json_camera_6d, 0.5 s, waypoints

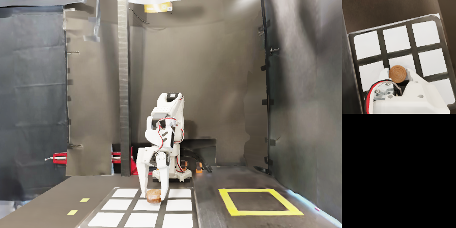R -37 160 462, -11 92 -37, -96 0 27, 31. Camera 193, -2 -100 -2
{"arm": {"position": [-0.037, 0.160, 0.462], "rotation": [-0.251, -0.382, -0.889, -0.962, -0.003, 0.273], "gripper": 0.031}}

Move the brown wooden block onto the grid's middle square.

{"arm": {"position": [-0.047, 0.168, 0.457], "rotation": [-0.274, -0.416, -0.867, -0.953, -0.003, 0.303], "gripper": 0.000}}
